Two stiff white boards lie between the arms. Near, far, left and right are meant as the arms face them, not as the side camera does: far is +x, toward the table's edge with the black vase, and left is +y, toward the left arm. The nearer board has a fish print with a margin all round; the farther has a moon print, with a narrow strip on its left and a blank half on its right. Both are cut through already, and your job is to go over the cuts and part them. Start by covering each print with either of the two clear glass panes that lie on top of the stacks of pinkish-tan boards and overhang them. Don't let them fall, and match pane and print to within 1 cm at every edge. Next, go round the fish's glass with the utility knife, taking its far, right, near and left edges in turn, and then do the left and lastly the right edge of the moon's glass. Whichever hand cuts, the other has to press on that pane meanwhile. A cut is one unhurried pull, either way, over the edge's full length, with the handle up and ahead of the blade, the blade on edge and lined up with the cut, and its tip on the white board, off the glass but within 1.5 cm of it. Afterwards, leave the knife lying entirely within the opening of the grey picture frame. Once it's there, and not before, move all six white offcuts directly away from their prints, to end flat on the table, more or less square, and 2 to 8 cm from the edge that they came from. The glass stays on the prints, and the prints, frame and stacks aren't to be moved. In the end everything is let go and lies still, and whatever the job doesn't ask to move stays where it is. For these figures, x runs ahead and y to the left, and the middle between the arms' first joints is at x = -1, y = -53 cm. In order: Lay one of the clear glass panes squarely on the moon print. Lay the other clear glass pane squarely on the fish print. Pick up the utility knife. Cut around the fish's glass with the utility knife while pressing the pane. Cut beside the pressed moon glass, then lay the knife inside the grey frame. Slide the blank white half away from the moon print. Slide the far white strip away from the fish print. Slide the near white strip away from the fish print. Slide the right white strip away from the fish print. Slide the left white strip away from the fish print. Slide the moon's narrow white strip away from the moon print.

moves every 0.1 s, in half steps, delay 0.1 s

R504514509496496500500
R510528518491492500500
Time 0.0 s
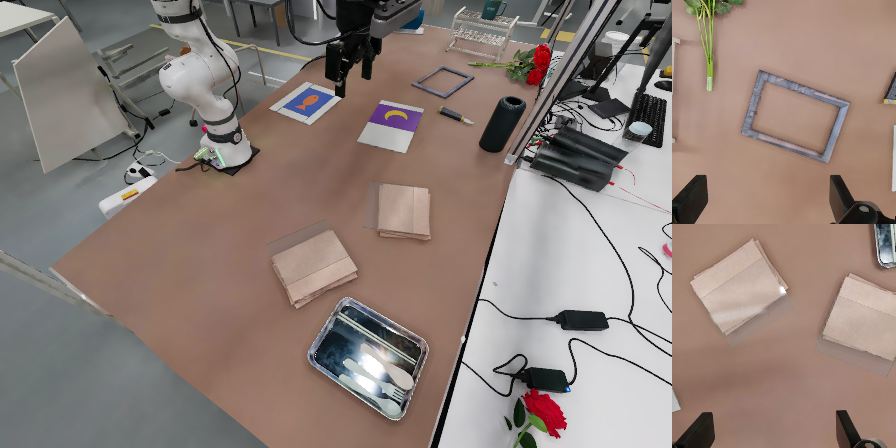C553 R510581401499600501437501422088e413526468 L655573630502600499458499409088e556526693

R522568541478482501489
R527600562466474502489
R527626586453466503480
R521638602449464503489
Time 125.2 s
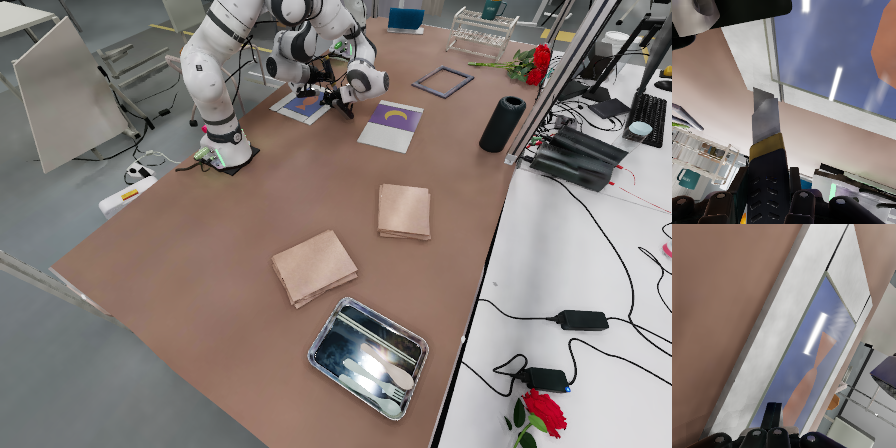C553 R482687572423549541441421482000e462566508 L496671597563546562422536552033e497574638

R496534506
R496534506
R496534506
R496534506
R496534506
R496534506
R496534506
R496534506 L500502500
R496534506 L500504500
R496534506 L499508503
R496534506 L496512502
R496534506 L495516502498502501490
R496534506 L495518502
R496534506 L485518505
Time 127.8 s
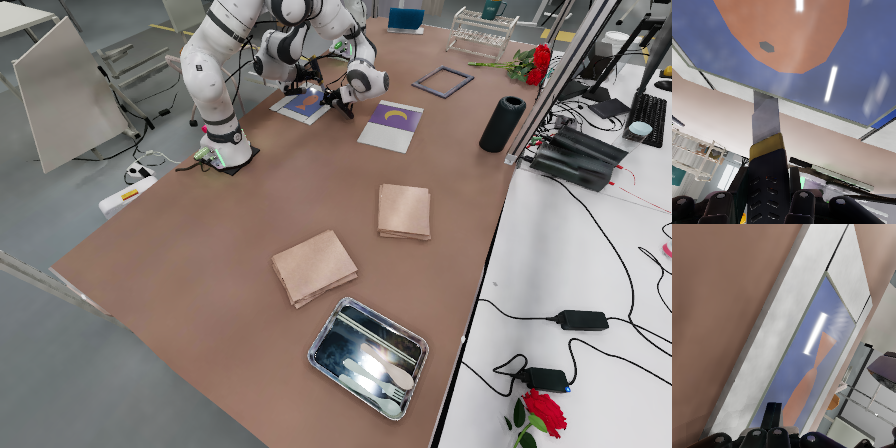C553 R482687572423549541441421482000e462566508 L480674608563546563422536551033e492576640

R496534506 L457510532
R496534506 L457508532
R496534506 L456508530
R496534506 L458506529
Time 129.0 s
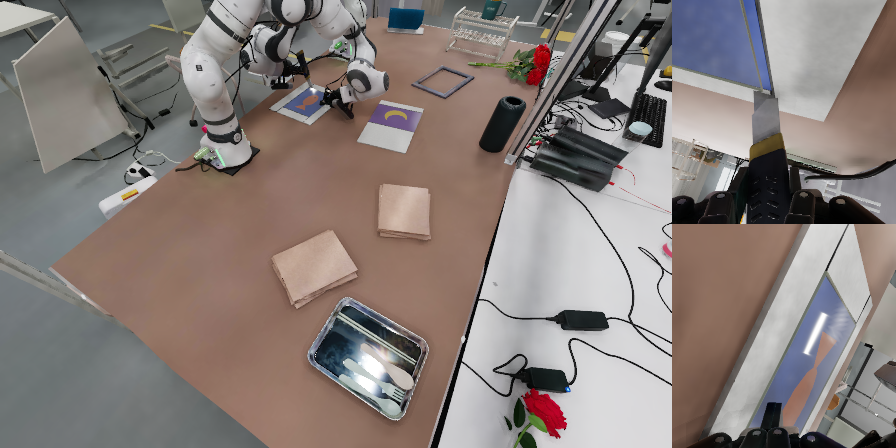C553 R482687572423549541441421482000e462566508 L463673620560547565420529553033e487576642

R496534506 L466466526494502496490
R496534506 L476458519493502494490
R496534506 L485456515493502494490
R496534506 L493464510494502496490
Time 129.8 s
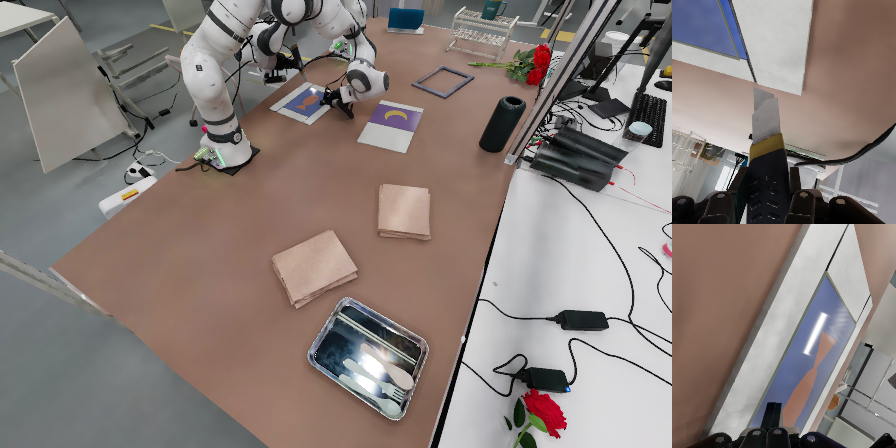C553 R482687572423549541441421482000e462566508 L457668624561547564421532552033e485574645

R496534506 L502490505
R496534506 L504490505
R496534506 L504492505
R496534506 L506494504
R496534506 L508498503
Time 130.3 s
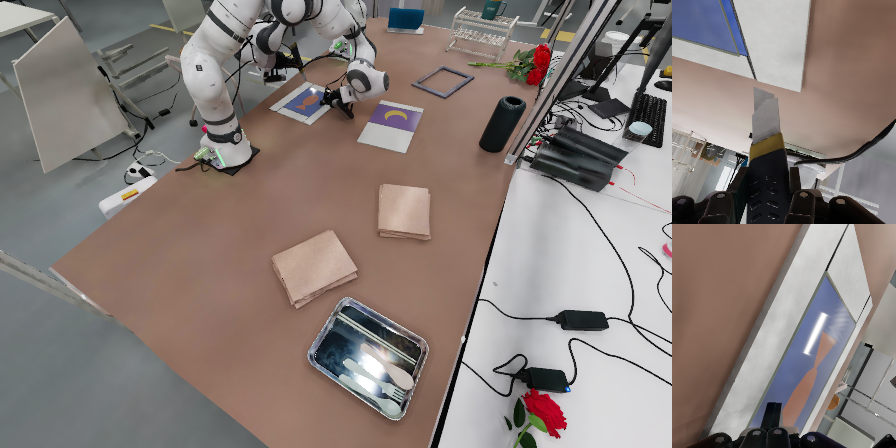C553 R482687572423549541441421482000e462566508 L456667624562547563421533552033e485574645

R496534506 L505500502
R496534506 L504504500
R496534506 L499506498
R496534506 L499506498
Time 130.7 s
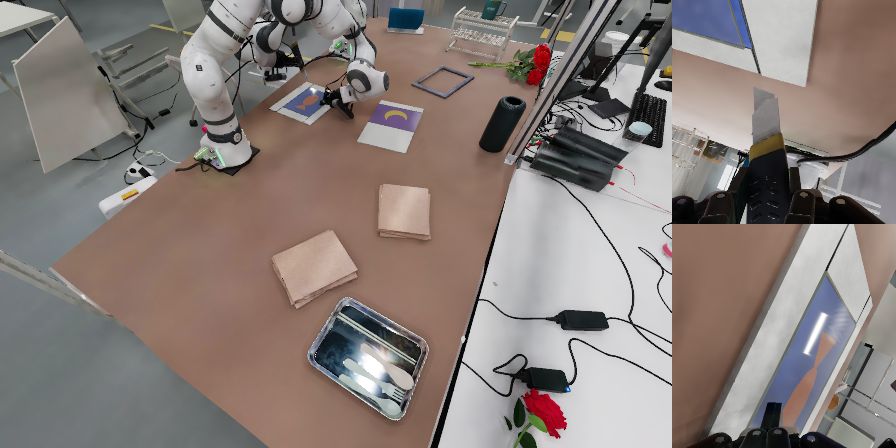C553 R482687572423549541441421482000e462566508 L458666625562546563422534553033e485572646

R496534506 L497506497
R496534506 L497506497
R496534506 L497504497
R496534506
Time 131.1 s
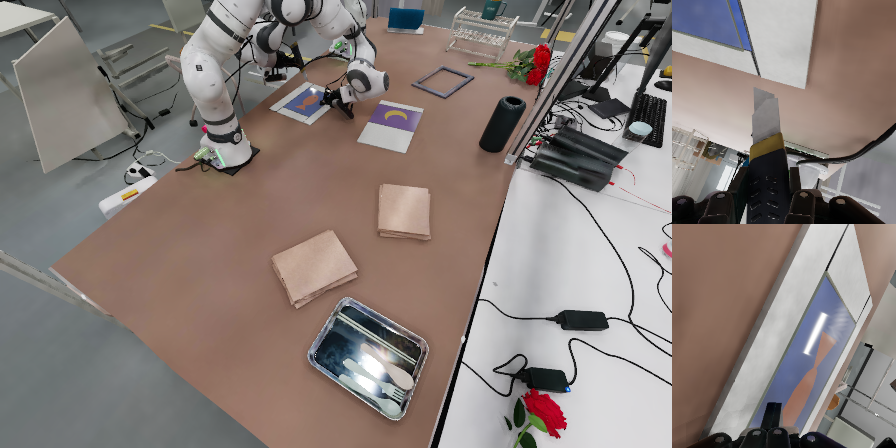C553 R482687572423549541441421482000e462566508 L457667625562547563422534552033e485572646

R496534506
R496534506
R496526506 L504494520503492501490
R496516506 L511488541506482504490
R496492502495500498500 L529476586513458505490
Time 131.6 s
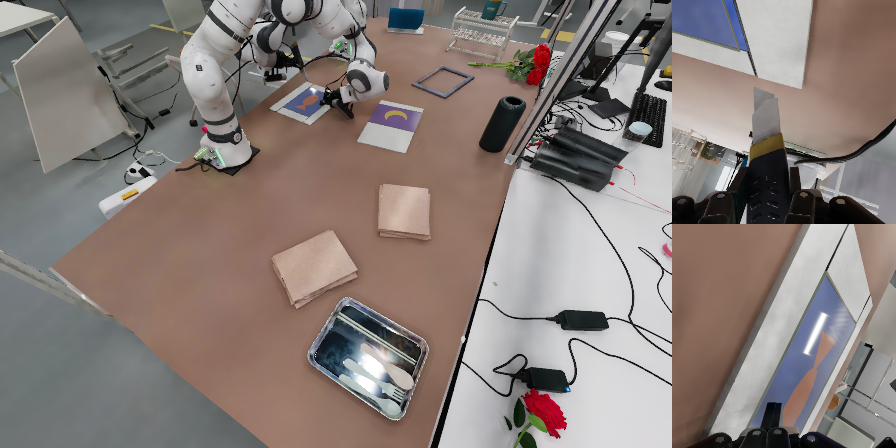C553 R482687572423549541441421482000e462566508 L457667626561547564421532552033e486571646

R496468500494498496500 L547460623519438505490
R500454465486492489500 L566456637523418507490
R505440430476486480500 L578454638523408507490
R508440372461476467500 L580462618518402507490
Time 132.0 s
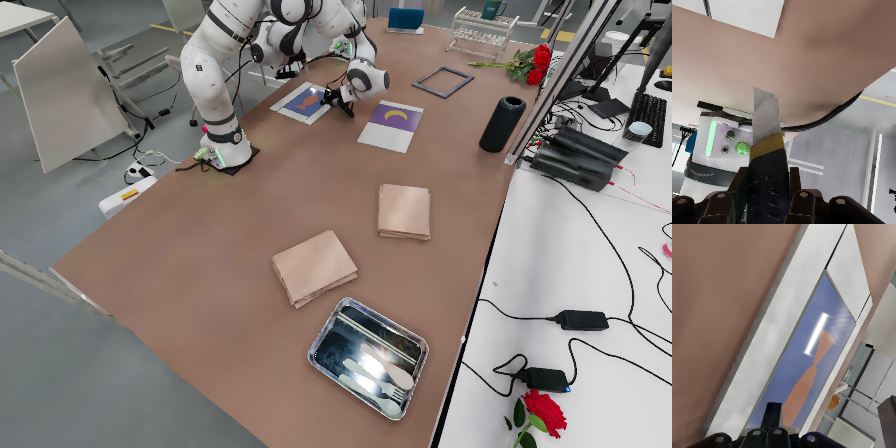C553 R483686571423550540440422481000e461564508 L460664641535541584407523528033e497561646

R504444328451468458500 L578468599516400506490
R489454306444460448500 L573474566511400506490
R477460303441456441500 L565478539510400507490
R466466312443448435500 L563482505507400506490
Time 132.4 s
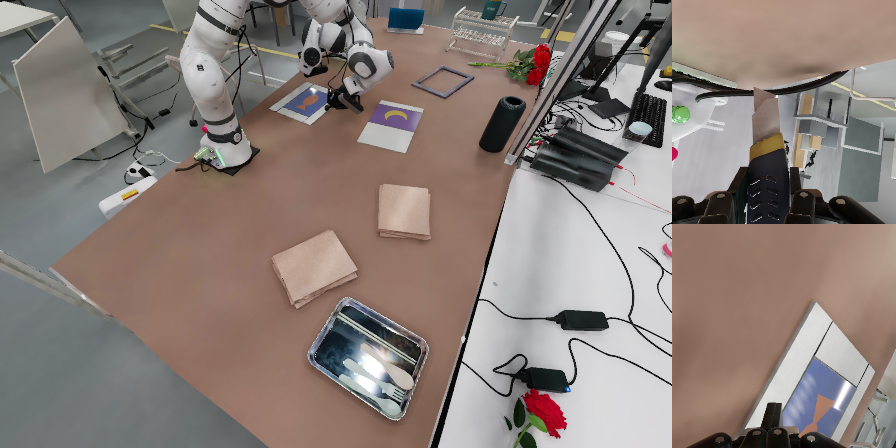C553 R488682549431570516428432484000e453553506 L471660652485532594404518478033e517546650

R461468321446442432500 L563486479506400504490
R467470344451436432500 L568488451503400503490
R475470363458432433500 L572490429504400500490
R493472394464426437500 L580490408504400498490
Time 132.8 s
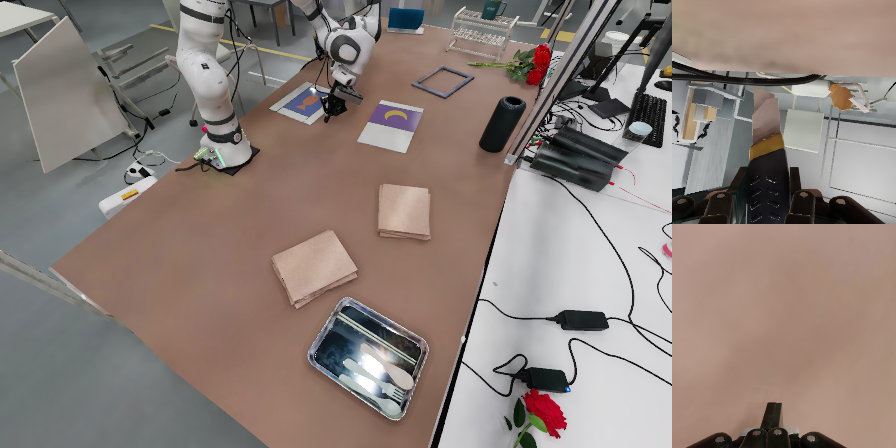C553 R489681523458588476416453474000e438539504 L481660647437528573429518432033e532539656

R510474417467424440500 L585490395505402498490
R532476453470420446500 L597492381507402495490
R549478483470418447500 L603492372508402494490
R575480522470418452500 L613494368512404493490
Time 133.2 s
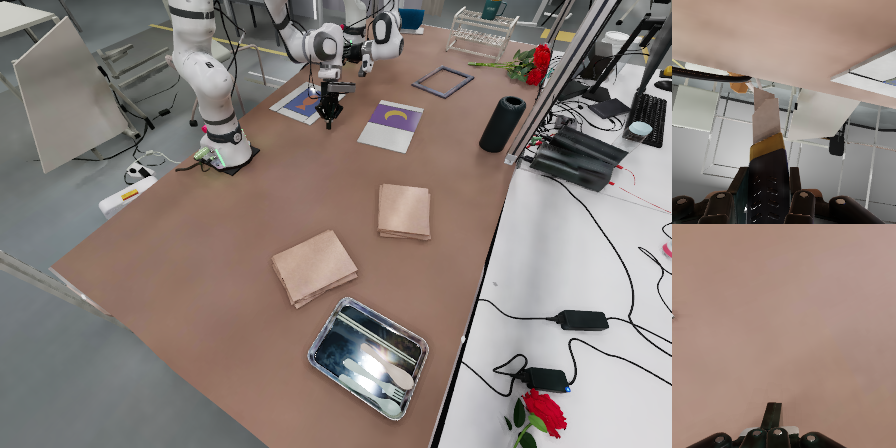C553 R494680510499587450421469447000e427533502 L496660630409528530475520405033e543536662

R593482549471416454500 L618494366516406491490
R614486581470420456500 L623496368518408492490
R629494601469422459500 L626496369518412492490
R643500623470430461500 L628500374521414493490
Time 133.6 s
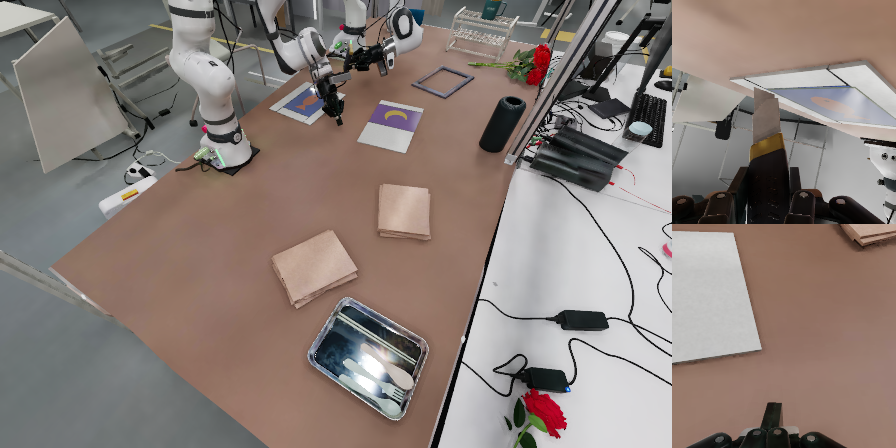C553 R507677515540573445444473422000e426534507 L516662608407532482526525407033e550535666

R655504635470434461500e553574592 L631502375524414494490
R656504643470440461500e556584593 L633508381525414498490
R655506650474444461500 L636512382525414498490
R644510651478450464500 L622516399522428501490
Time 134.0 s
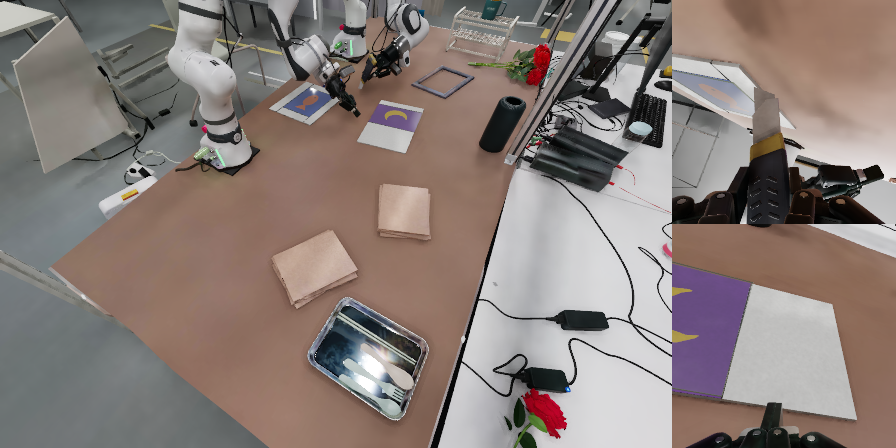C553 R528678532568556453467466412000e432543518 L538665588427540445568531433033e552534669

R637510648483454466500 L605518411520440500490
R601520617488464473500 L571516432512464503490
R569530588495474478500 L542518447506482504490
R538530558499484483500 L518516462502494505490
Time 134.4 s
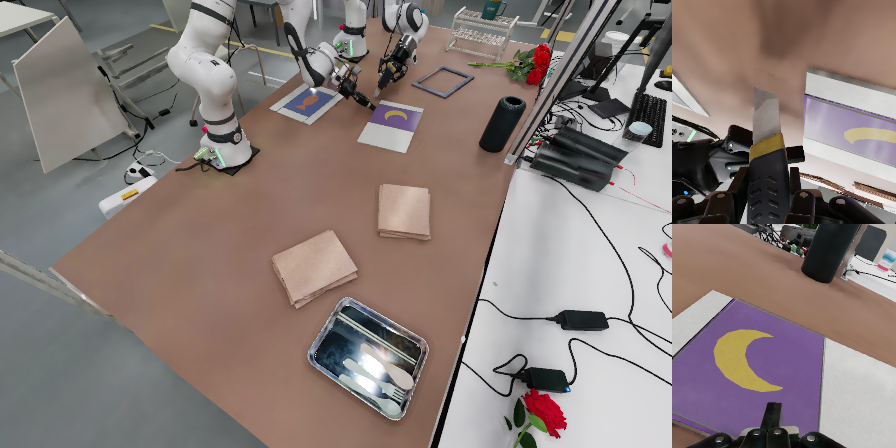C553 R546681549582543463481459411000e439556528 L555668578448547429585534460033e552534669

R519524540503490488500 L509518470502498505490
R512512532504492489500 L504518474502500505490
R507506530504492489500 L502514475
R503512527506492493500 L502510475
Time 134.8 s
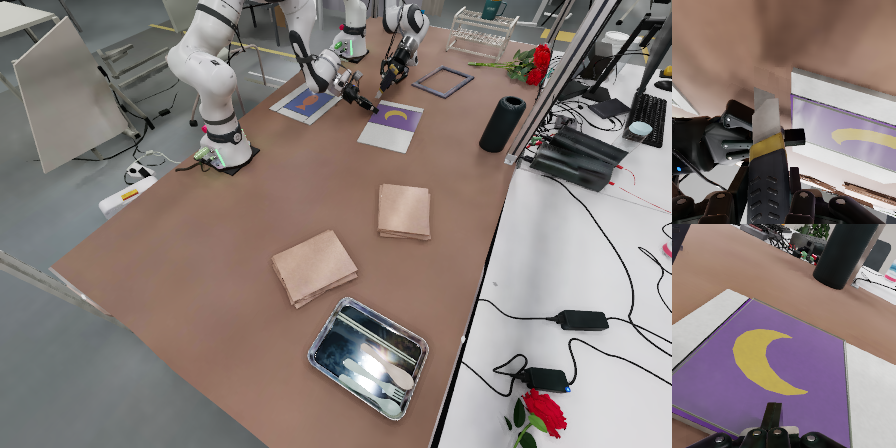C553 R549686551584540464481458411000e442562532 L557670577449548428586534462033e552535668

R500518526506492493500 L500508476
R500524526506492493500 L500506476
R499530527507492495500 L500508476
R498532525507492495500 L499508477
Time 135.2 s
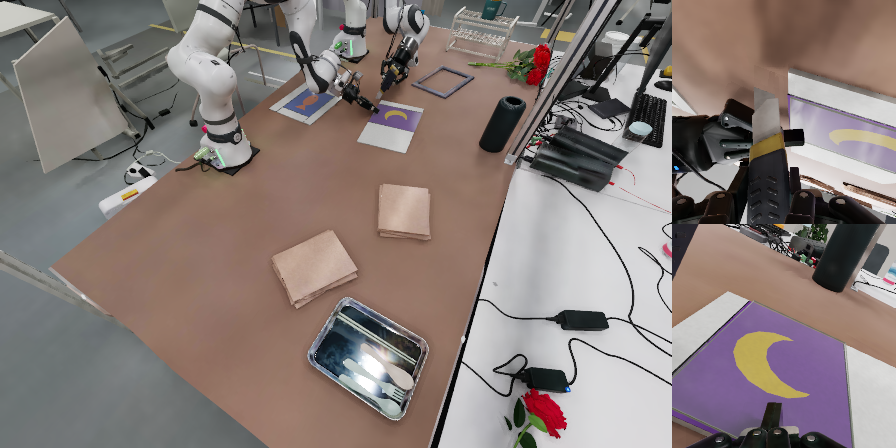C553 R550686552585538463481458411000e442563533 L558670576449548428586534462033e553535667

R496534526507490497500 L497508479
R495534524508490499500 L498508486
R493534525508492499500 L499506492
R493534525508492499500
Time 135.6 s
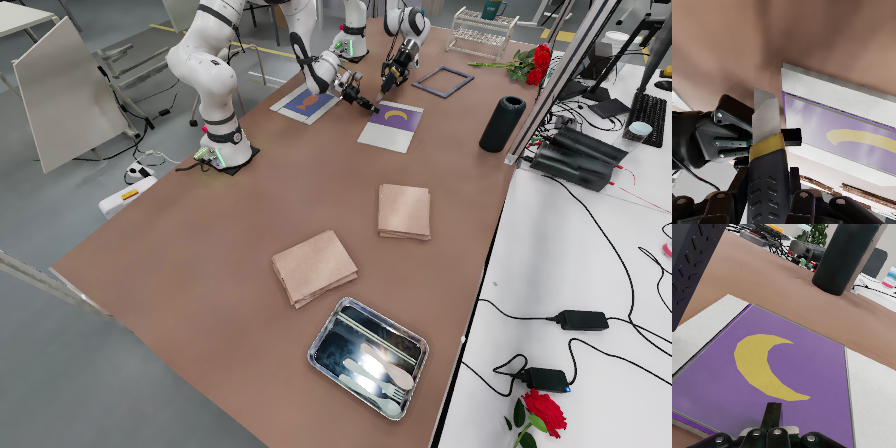C553 R550686552586537463481457412000e442564533 L558671573449547428585536463033e554537666

R493534525508492499500 L499496503
R493534523508492499500 L498494505
R493534523508492499500 L498492505
R493534523508492499500 L496492506
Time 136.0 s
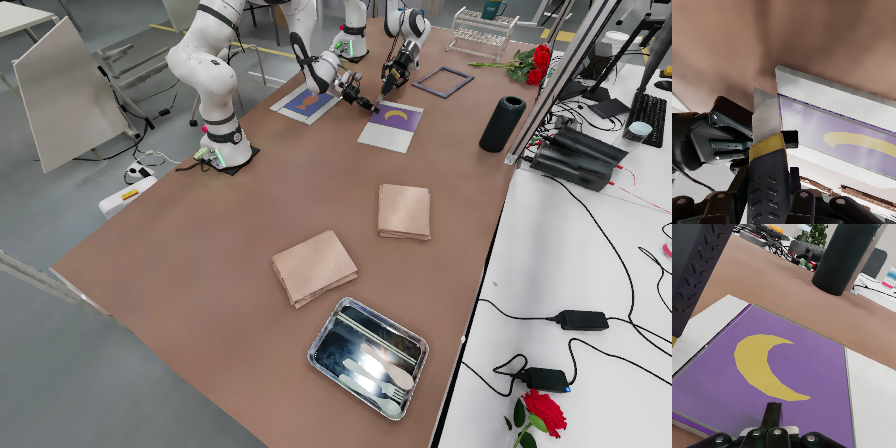C553 R550686552586537463480458412000e442564533 L558672573449547428585536463033e555538665

R493534523508492499500 L496492506
R493534523509492500500 L496492506
R493534523509492500500 L496492506
R493534523509492500500 L496492506
R493534523509492500500 L496494506
R493534523509492500500 L498494505
R493534523509492500500 L498494505
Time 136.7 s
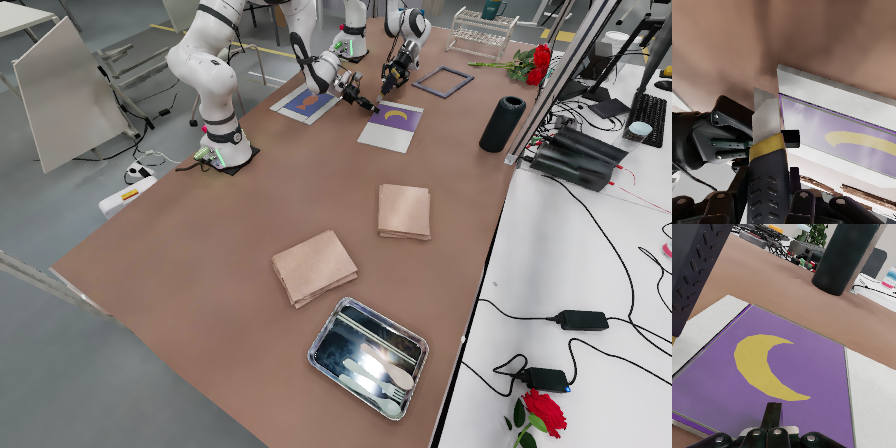C553 R550686552586537463480458412000e442564533 L558672573448547428585536462033e555538665

R493534523509492500500 L497494503
R493534523509492500500 L497494503
R493534523509492500500 L497496503
R493534523509492500500
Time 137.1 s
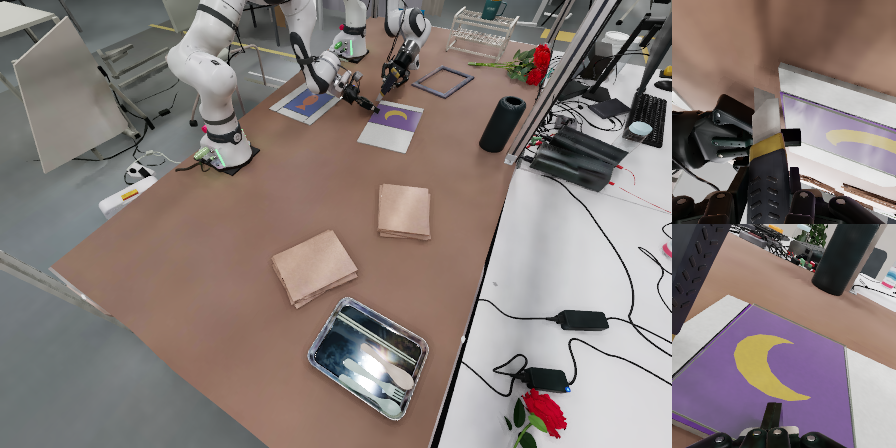C553 R550686552586537463480458412000e442564533 L558671573448547429585536462033e554537665

R493534523509492500500
R493534523509492500500
R493534523509492500500
R493534523509492500500
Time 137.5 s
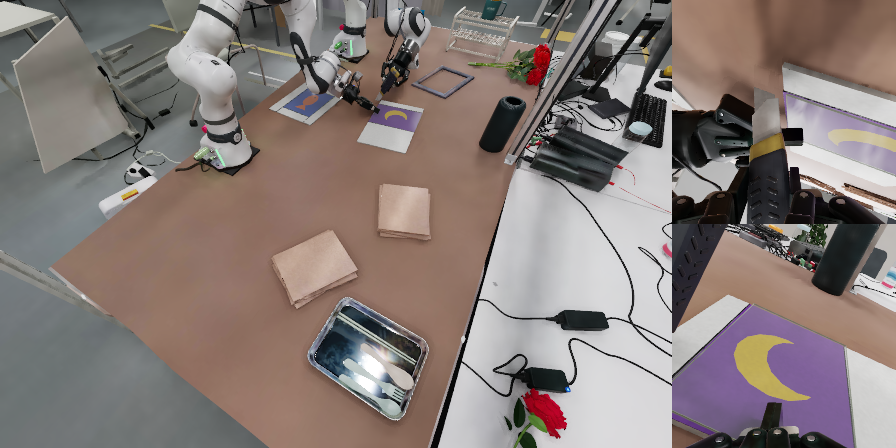C553 R550686552586537463480458412000e442564533 L558671573448547429585536462033e554537666

R493534523509492500500 L502504499
R493534523509492500500 L504506498
R493534523509492500500 L505510496
R493534523509492500500 L507514495502498499490
R493534523509492500500 L509518492
R493534523509492500500 L511524491504496498490
R493534523509492500500 L520528487
R493534523509492500500 L530534483504496498490
R493534523509492500500 L542536477
R493534523509492500500 L555538472
R493534523509492500500 L563538468
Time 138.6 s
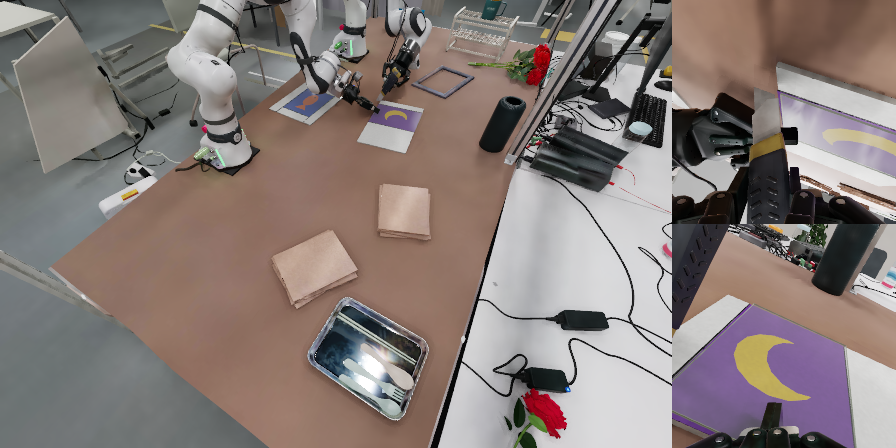C553 R550686552586537463480458412000e442564533 L560671573449547428585537463033e555538665

R493534523509492500500 L564536468
R493534523509492500500 L564532466
R493534523509492500500 L561530465
R493534523509492500500 L559528465
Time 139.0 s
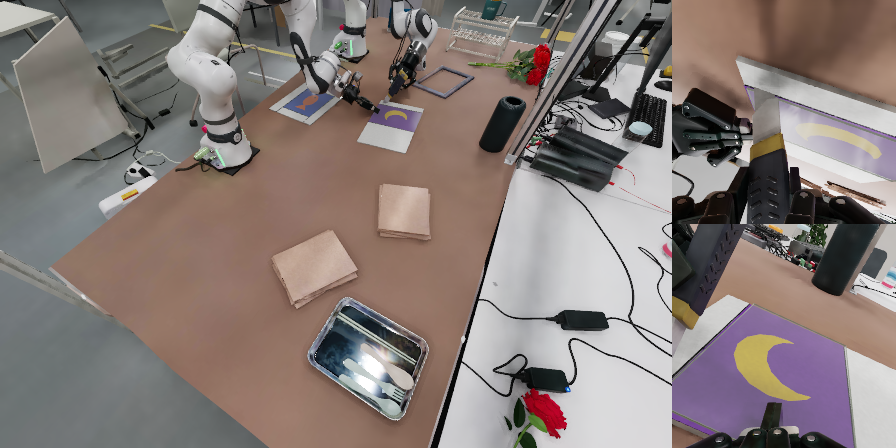C553 R550686552586537463480458412000e442564533 L568672570450548428586536464033e558540664

R493534523509492500500 L559528465
R493534523509492500500 L557528466
R493534523509492500500 L557528466
R493534523509492500500 L557528466
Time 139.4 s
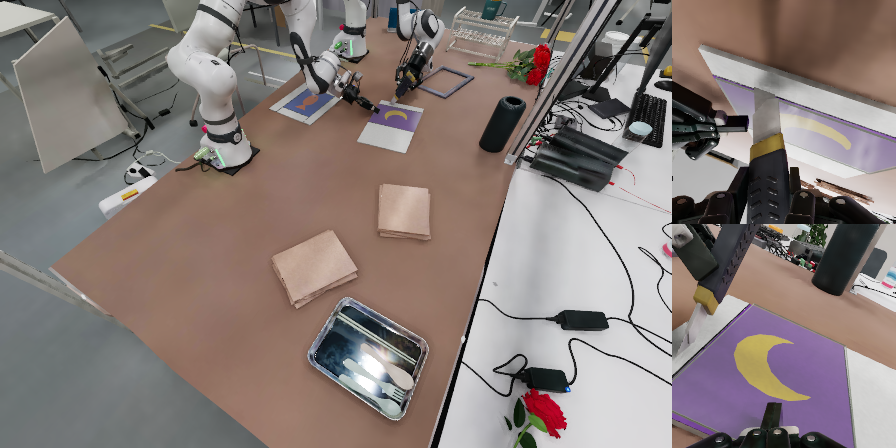C553 R550686552586537463480458412000e442564533 L575672567450548428586536465033e561542662

R493534523509492500500 L557528466
R493534523509492500500 L557526466
R493534523509492500500 L557526466
R493534523509492500500 L557528466
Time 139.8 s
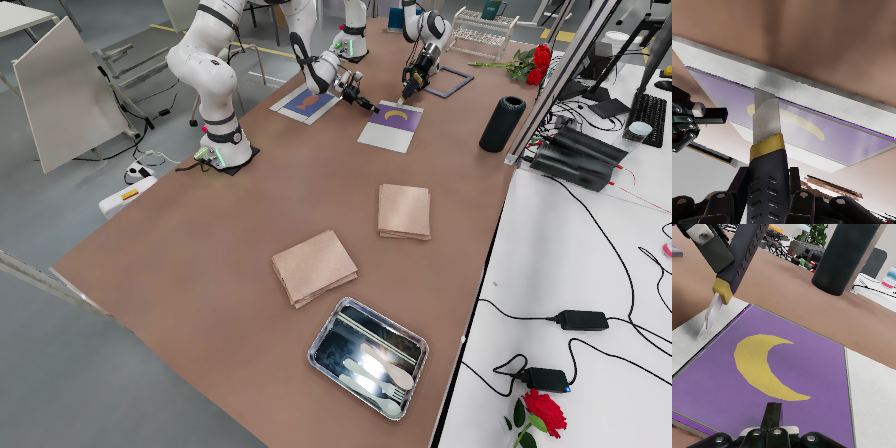C553 R550686552586537463480458412000e442564533 L582672563450549428586536465033e563545660

R493534523509492500500 L557528466
R493534523509492500500 L557528466
R493534523509492500500 L556528464
R493534523509492500500 L556528464
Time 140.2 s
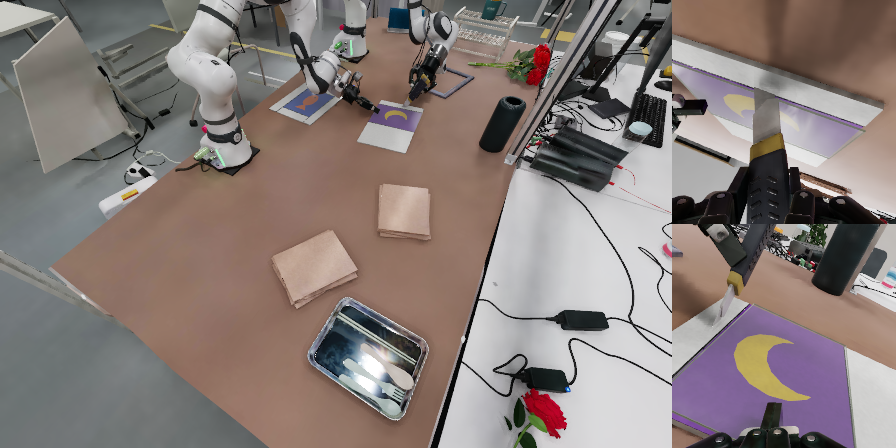C553 R550686552586537463480458412000e442564533 L590672560450549428586536465033e566548659

R493534523509492500500 L556530464
R493534523509492500500 L555530467
R493534523509492500500 L555530467
R493534523509492500500 L554528468499502498490
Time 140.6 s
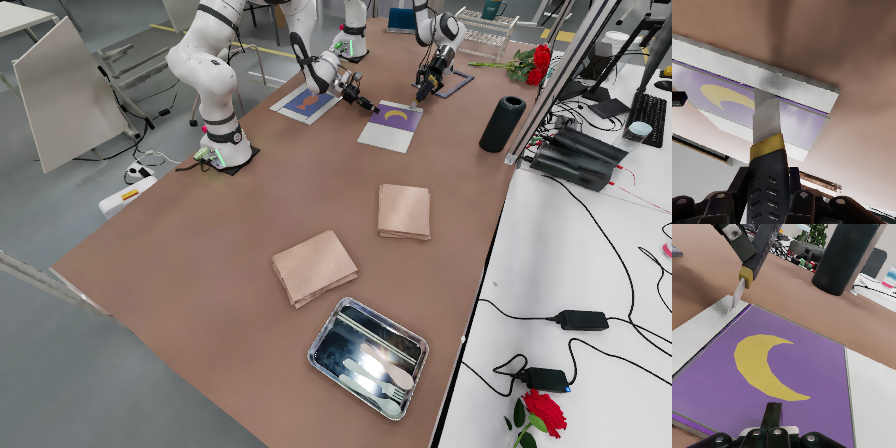C553 R550686552586537463480458412000e442564533 L597672557451549428586536465033e569552658

R493534523509492500500 L549526468498502495490
R493534523507492501500 L543522468496502491490
R493534523507492501500 L537518471494504487490
R493534523507492501500 L542522471495504489490
